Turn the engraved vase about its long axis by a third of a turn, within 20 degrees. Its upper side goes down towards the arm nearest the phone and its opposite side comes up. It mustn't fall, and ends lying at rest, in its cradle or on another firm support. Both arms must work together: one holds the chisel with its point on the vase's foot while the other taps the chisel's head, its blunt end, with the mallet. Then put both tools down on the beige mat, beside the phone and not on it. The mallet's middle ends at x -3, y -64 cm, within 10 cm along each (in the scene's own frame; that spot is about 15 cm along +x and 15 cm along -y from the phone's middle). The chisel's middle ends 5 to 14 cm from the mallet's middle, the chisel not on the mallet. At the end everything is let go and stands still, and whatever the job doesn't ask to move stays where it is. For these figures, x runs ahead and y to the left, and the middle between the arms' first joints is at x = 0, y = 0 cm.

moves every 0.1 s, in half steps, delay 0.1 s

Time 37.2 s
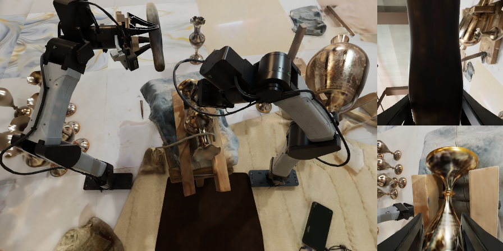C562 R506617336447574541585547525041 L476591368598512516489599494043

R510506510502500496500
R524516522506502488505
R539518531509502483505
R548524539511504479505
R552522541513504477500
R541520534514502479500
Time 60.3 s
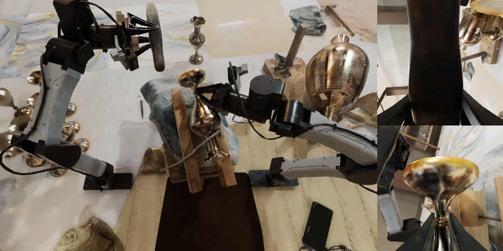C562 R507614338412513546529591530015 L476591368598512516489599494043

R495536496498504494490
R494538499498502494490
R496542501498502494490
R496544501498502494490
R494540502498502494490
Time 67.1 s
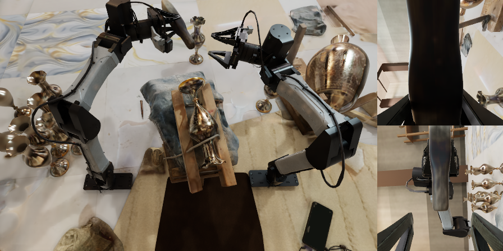C562 R519609383404489526488599498063 L488609407592512538490599492043

R500504503 L501506502
R500504503 L500506503
R500504503 L498506501
R500506503
R500504503
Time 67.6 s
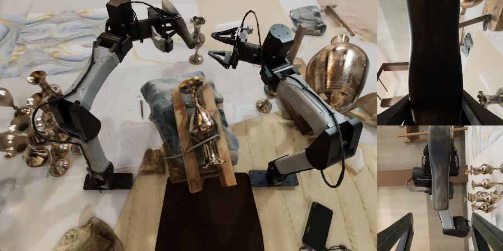C562 R519609383404489526488599498063 L488610407591512538490599492043

R500504503
R500504503
hold
hold
hold
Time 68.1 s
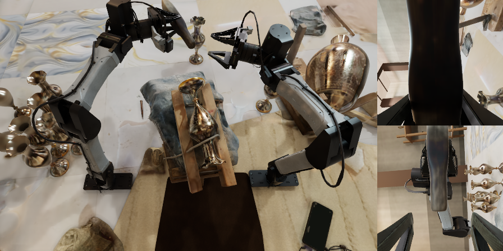C562 R519609383404490526489599497063 L488610407591512538490599492043

hold
R488498501
R480496503
R452490509
R427488513
R411488515
R413492519
R430496521502506499500
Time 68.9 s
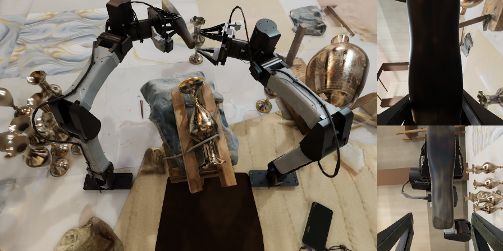C562 R506607385403490523489599497063 L488610407591512538490599492043

R440496521502508499500
R458498515502506499500
R469498512
R482500506500504500460
R488500501500504500460
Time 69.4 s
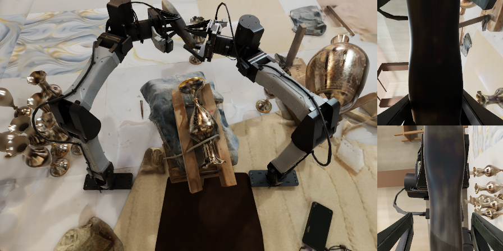C562 R498607388404490525489599497054 L488610407591513538490599491043

R492502499500502500460
R493496498504502502467
R493496498504502502467
R493496498504502502467
R493496498
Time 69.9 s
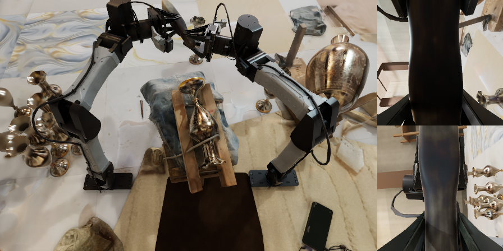C562 R498607389404491525490599496034 L488610407592512538491599491043

R493496498
R496496498
R496496498
R496496498
R499496498
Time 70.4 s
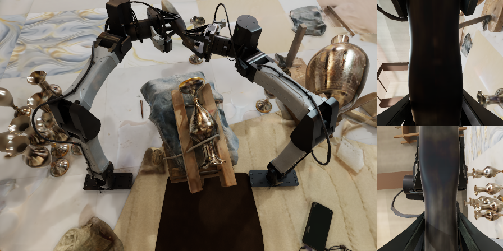C562 R497607389404491526490599497034 L487610407592512538491599491043

R499496498 L503500498
L504500499
L504502499
L504502499
L504502499
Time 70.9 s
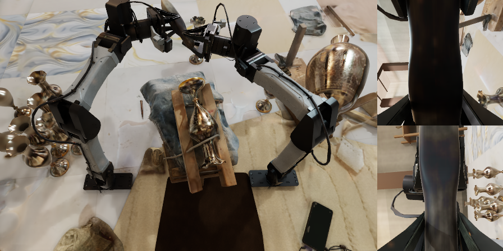C562 R497607389404490526489599497034 L487610407592512538490599492043

L504502499
L504502499
L504502499
L503502498
L503502498
L503502498
L503502498
L503502498
L503502498500502500529
L504502499500502500529
L503502498500502500526
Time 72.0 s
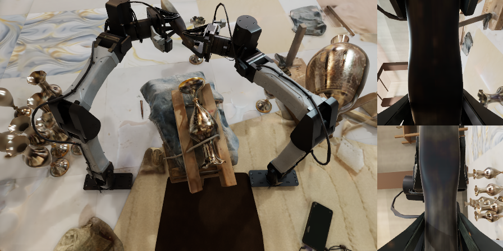C562 R496608388404490526489599497034 L490610406592512537490599493070

R506494501 L487502510
R512492503 L479500516
R512492503 L479500516
R508492501 L484500512
R507492500 L491500505
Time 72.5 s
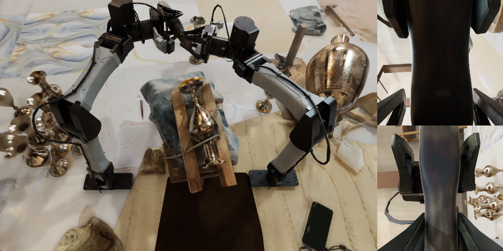C562 R495608388404491525490599497034 L489610407592513538489599493070

R507492500 L484498492
R506492498 L468496484
R508492497 L438496472497500500500
R509492495 L414490457
R529494495 L413498456486496495500
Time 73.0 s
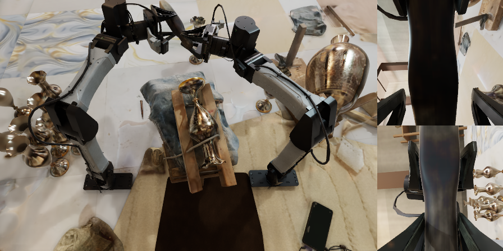C562 R496608389404491526490599497034 L480610406591513539490599490070

R550494492 L424514463474494495500
R574490488503500500490 L445548484451488492500
R588480483508500501490 L457578503434482490500
R579472482525500496490 L460600510423474489495
R562472482541500491490 L457602513419470487495
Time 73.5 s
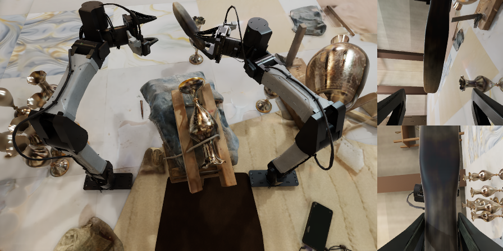C562 R510609391405492530491600499034 L467616403588519544496594467069

R540476490558502483490 L450594511421464485495
R528486496567504476490 L446584509423460486500
R525490503574508471490 L445584507425458485500
R528488506577510469490 L446586506425456485500
R529484508578512467490 L444592505427454483500
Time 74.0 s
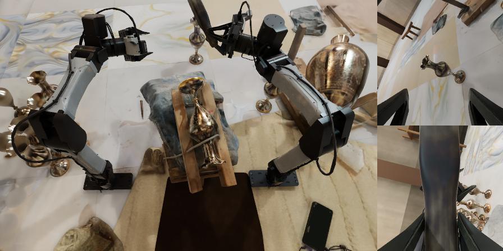C562 R517607392405492531504593538034 L458632404579533551516569430064

R530478507580512466490 L442594504427452483500
R529472505582512465490 L441598502427450483494
R531468504582512465490 L440596501429448484494
R531470504580512463490 L439602499431446485494
R531472504579512462490 L439608499431444485500
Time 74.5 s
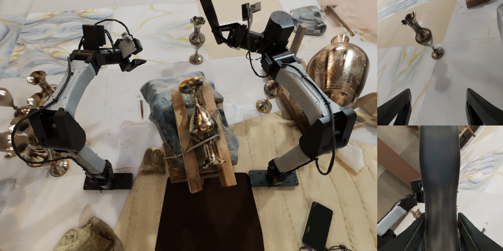C562 R523606395406495535525561575034 L448648405568548556545533417057

R531474504578512460490 L439614496432444487500
R531474504578512460490 L439620496432442487500
R531476504575512460490 L440628491430442488500
R531476504574512458490 L442634487430440488500
R531478504571512458490 L446634479430440491494
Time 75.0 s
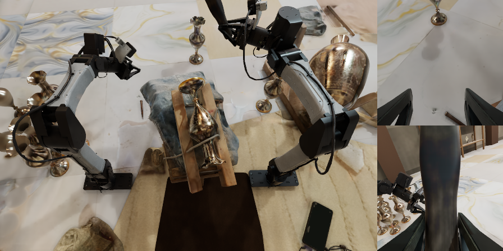C562 R528604397408499540540510591034 L438664403553564555573498432056

R532478506570512456490 L449632473431440492494
R533482507569512455490 L456630466432438494494
R532484508566512454490 L461630456434438496500
R530490510563512454490 L471628446432438497500
R531494511560512454490 L482624441433438498500
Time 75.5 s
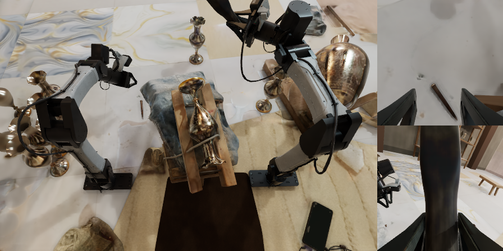C562 R534601399412502547541454579034 L431683398539581544591474468048

R531500514557514453490 L502616430434440500494
R532500516556514452490 L516608422436440502494
R531502517556514452490 L526586429447454503500
R532502518553514451490 L520566441458464505500
R533508520552514450490 L508546458469476506500
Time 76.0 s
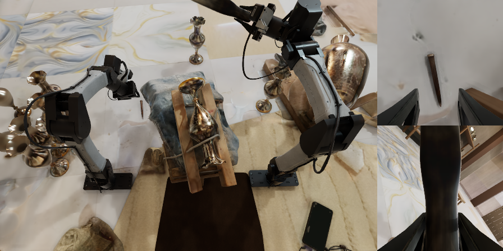C562 R540599401416503555525414544034 L435697389529591528594468507042

R533510523549514449490 L500536467479486506500
R533514523548514448490 L498532474484494505500
R532518526547514449490 L499530476486498505500
R532522528542514450490 L499528476486500505500
R530524530539514450490 L499528476486500505500
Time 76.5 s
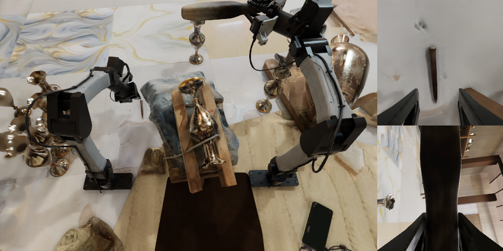C562 R547597404422503563496400500034 L435698388527593526594468515042

R524524527527512459490 L500526480489502506500
R518526524514510469490 L501518484492502503500
R509528518499506483490 L501508492
R505528516490504493490
R504528515483504501490
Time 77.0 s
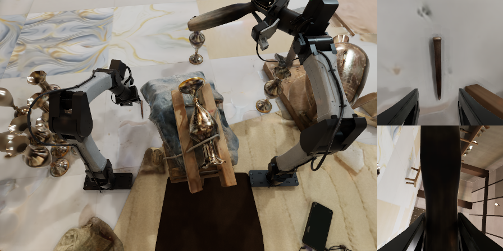C562 R550597406426504567475406478034 L435701385526594521594471516042

R504526515480504503490
R504528515478504504490
R504526515476504505490
R503526513478502504490
R502520509482502506490
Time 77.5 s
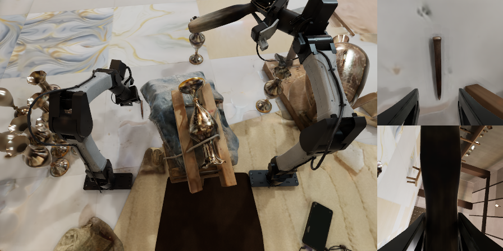C562 R550599407427507567474405482034 L435701385526594521594471516042

R500512503488500504490
R499504498492500503490
hold
R498498497
R498494497
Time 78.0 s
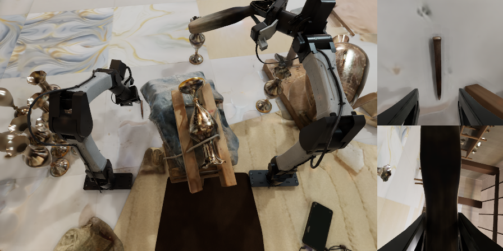C562 R551601408427510568476404489034 L435701385526594521594471516042

R498494497
R499494498
R499496498
hold
hold
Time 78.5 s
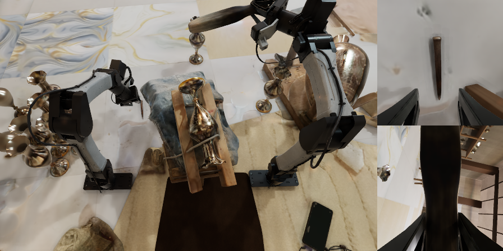C562 R551600407427510568476404488034 L435701385526594521594471516042

hold
L501506502496500501500
L504516502491502502500
L512536503482502503488
L518552507475502504488
L518550507477502503493
L514544505481500502500
L508530501488498501500
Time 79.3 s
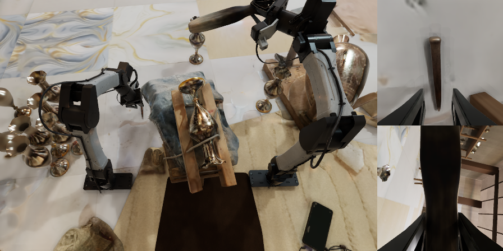C562 R551600407427510568476404488034 L438711386524597508595475517030

L508520504
L508516507
L507518510
L505518509
L504516505
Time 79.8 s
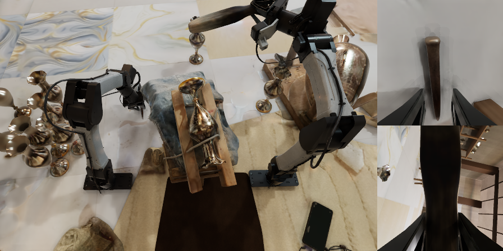C562 R551600407427510568476404488034 L439715386524597507595475517030

L502512503
L500510500
L499510498
L499510498
L498510497
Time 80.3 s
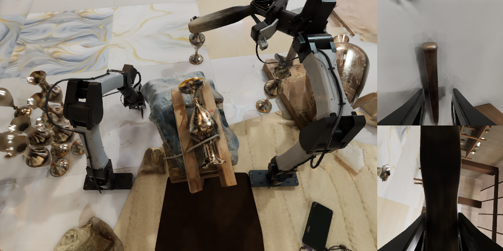C562 R551600407427510568476404488034 L439715387524597507595475517030

L499508496
L499504498
hold
hold
hold
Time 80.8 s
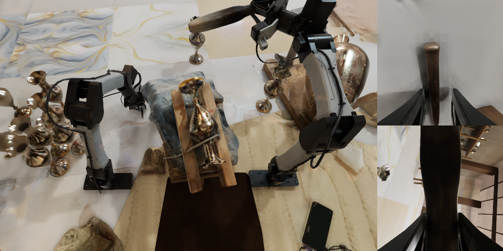C562 R551600407427509568476404487034 L439716387524597507595475518030

L499502498
L499504498500500500493
L499506498500500500493
L497506500500500500491
L497506500500500500495
L496508498500500500492
L496508498500500500494
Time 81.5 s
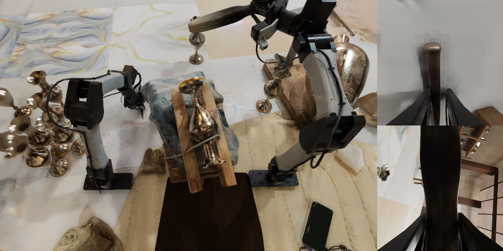C562 R551600408427509568476404487034 L439716387523597507595476518016

L498508497500500500484
L498508497499502498487
L498508497499502498490
L498508497499500498490
L499504496499502498490
L499498496
L481484495
L466470496
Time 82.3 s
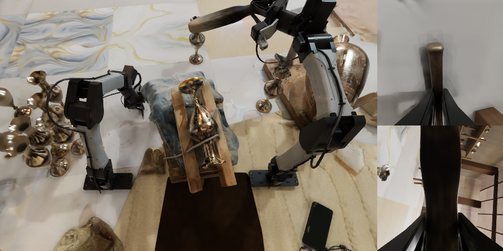C562 R551600408427509568476404487034 L439716387523597507595476518010

L444446495
L426424496
L437414500
L455406507509504498491
L480418507512506499491
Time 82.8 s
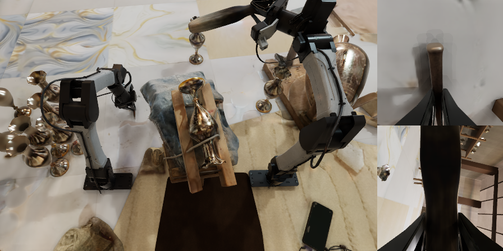C562 R551600408427509568476404488034 L428712385523597502595477521010

L493434508512504499491
L496448508510502500491
L496452511512502499491
L497452512512502499491
L497452515512502499491
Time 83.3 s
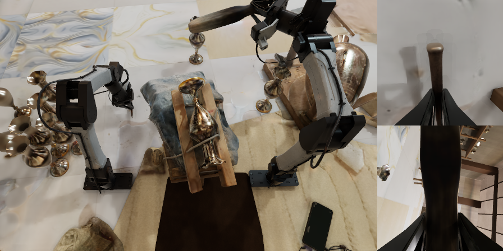C562 R551600408427509568476404488034 L427709384523597501595477519010

L497458515512500499491
L497470512509500498491
L498490504
hold
L502506499
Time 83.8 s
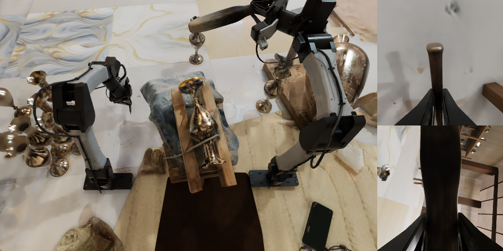C562 R551600408427509568476404488034 L427703386523597507595476518010

L503504500
L503504500
L502506499
L500504500
L500504500
L500504500
L500504500
L500504500
L503494513504498499491
L504482525509498498491
L508448557523494497491
L515416585535492493491
L526388599544490491491
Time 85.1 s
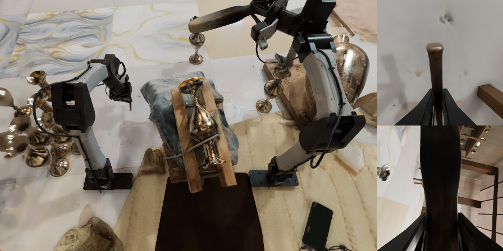C562 R551600408427509568476404488034 L427700390525596512595474517010

L537370598549490488491
L555360584546490485491
L572350571545492480491
L595340551543494477491
L605336535539496472491
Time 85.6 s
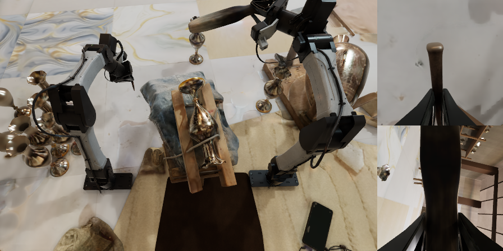C562 R551600408427509568476404488034 L435677407531587539591462514010

L613340509531498468491
L615344492526500465491
L618358463518502464491
L621364445509504463491
L621372425504506462491
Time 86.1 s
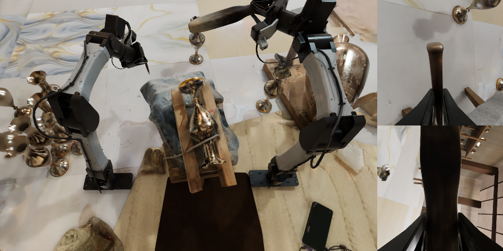C562 R551600408427509568476404488034 L457653406546574549583445506010

L619374416498508461491
L613384401494512462491
L611388395491514462491
L608396384489518463491
L608398381488520464491
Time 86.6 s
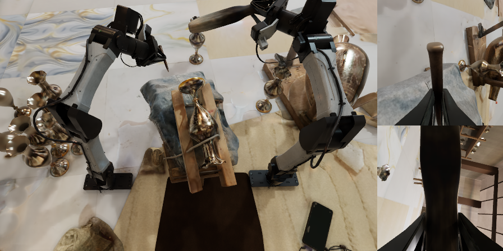C562 R551600408427509568476404488034 L479635389564565540570429503010

L604400382489522466491
L597402387492522466491
L573422411494518472491
L552438433496514478491
L527450459501506484491
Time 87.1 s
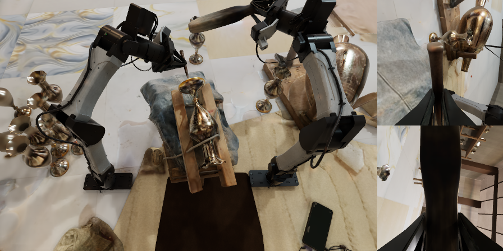C562 R551600408427509568476404488034 L496623370578557524559419500010

L515458476503502488491
L507468487505500491491
L507468487507502492491
L509468488508502491491
L509468488508502491491
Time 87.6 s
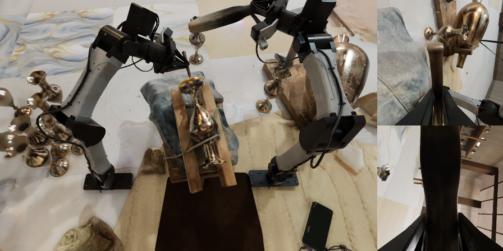C562 R551600408427509568476404488034 L497621369579556523558418502010

L508472491507502492491
L505476496508502494491
L503482500506500495491
L501490502
L501496502
